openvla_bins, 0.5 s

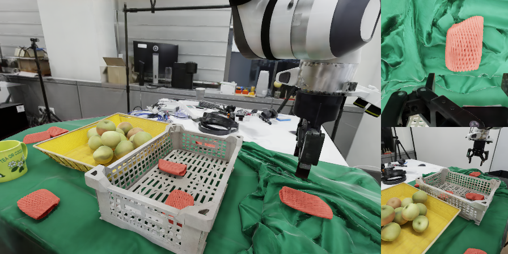R 241 87 409, -1 93 36, -43 32 -84, 86. Camera 357, 5 -94 -34

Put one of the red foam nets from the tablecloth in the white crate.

138 133 125 128 128 128 251
